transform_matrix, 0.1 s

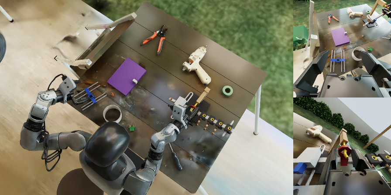R 400 -137 151, 98 -10 -14, -1 -87 49, 30. L 154 284 210, 75 -30 -59, -35 -94 3, 82. Camera 51 -151 1237, 23 19 -96, 61 -79 -1
right matrix: 0.173 -0.014 0.985 0.400 0.484 -0.870 -0.097 -0.137 0.858 0.493 -0.143 0.151; gripper: 0.030
left matrix: 0.562 -0.348 0.750 0.154 -0.185 -0.937 -0.297 0.284 0.806 0.028 -0.591 0.210; gripper: 0.082

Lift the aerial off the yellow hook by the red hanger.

right matrix: 0.168 -0.008 0.986 0.398 0.487 -0.869 -0.090 -0.135 0.857 0.495 -0.142 0.157; gripper: 0.000
left matrix: 0.562 -0.349 0.750 0.154 -0.185 -0.937 -0.297 0.283 0.806 0.028 -0.591 0.210
